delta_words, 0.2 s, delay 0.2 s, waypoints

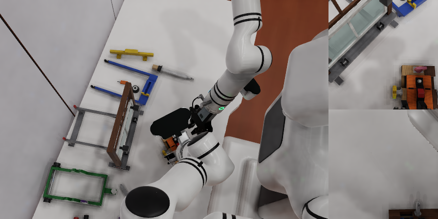R 85 886 295, -30 94 -15, 47 0 -88, 14. L 36 888 223, -14 96 25, 88 0 48, 20. Camera 949, 0 93 37, 100 0 0

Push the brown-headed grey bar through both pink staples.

R left 4 near 20 tipaway 0 close 1 L left 30 up 10 near 60 tipnear 5 ccw 1 tipright 3 close 1
